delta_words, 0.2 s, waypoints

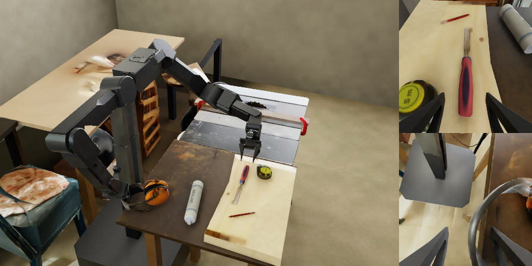R -343 1230 1307, 26 84 48, 96 -19 -18, 53. L 227 1164 1481, -23 56 -79, -96 1 28, 53. Camera 1262, 0 56 83, 100 0 0

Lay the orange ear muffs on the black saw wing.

R right 0 tipaway 0 close 40 L right 0 tipaway 0 open 1
